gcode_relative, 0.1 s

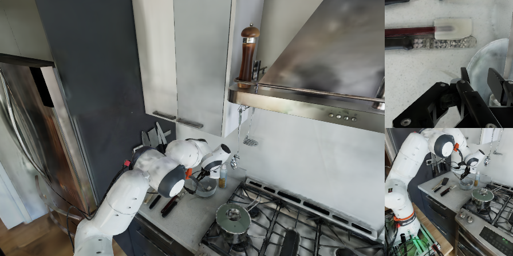R 666 113 147, -10 49 -86, 99 14 -3, 32. Camera -64 -490 988, 67 60 -44, 66 -75 0

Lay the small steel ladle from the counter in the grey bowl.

G91 G1 X0.5 Y0.1 Z0.5 A0.0 B0.0 C0.0 S32.3
